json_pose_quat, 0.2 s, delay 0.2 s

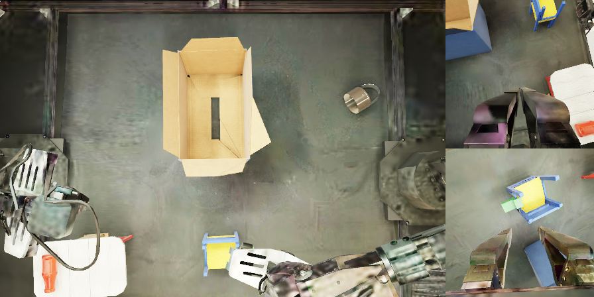R -148 -59 163, 0 29 -96, 24 93 29, 39. L -44 234 259, -7 -47 -88, -98 17 -1, 0. Camera -11 -10 848, 10 1 -99, 1 -100 -1
{"right": {"position": [-0.148, -0.059, 0.163], "rotation": [0.020, -0.120, -0.982, -0.148], "gripper": 0.039}, "left": {"position": [-0.044, 0.234, 0.259], "rotation": [0.185, 0.623, -0.743, 0.161], "gripper": 0.000}}

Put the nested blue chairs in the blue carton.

{"right": {"position": [-0.145, -0.052, 0.164], "rotation": [0.036, -0.286, -0.950, -0.123], "gripper": 0.040}, "left": {"rotation": [0.184, 0.622, -0.744, 0.161]}}
